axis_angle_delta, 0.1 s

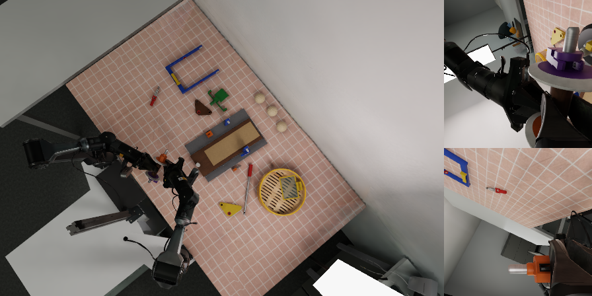R 232 51 208, -1 81 -59, -88 -29 -38, 11. L 181 64 209, 37 -91 -18, 29 29 -91, 20. Camera 341 -178 1400, 9 11 -99, 78 -63 0

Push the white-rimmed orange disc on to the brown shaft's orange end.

right position: 0.0 0.0 0.0; rotation: 0.42 0.91 0.01 0.5; gripper: 2.3
left position: 0.0 0.0 0.0; gripper: 0.0
